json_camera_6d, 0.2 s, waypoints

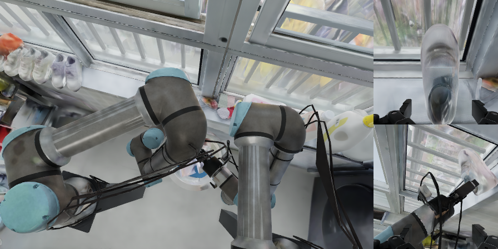R 11 78 889, -67 -67 33, 31 15 94, 88. L -67 -97 1064, 22 -51 83, 96 27 -9, 88. Camera 1097, 0 -27 -96
{"right": {"position": [0.011, 0.078, 0.889], "rotation": [0.675, -0.730, -0.109, 0.315, 0.151, 0.937], "gripper": 0.088}, "left": {"position": [-0.067, -0.097, 1.064], "rotation": [0.178, -0.818, -0.547, 0.959, 0.270, -0.092], "gripper": 0.088}}

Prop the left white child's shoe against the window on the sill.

{"right": {"position": [0.011, 0.078, 0.889], "rotation": [0.675, -0.729, -0.110, 0.315, 0.151, 0.937], "gripper": 0.087}, "left": {"position": [-0.070, -0.085, 1.044], "rotation": [0.177, -0.817, -0.549, 0.958, 0.270, -0.093], "gripper": 0.088}}
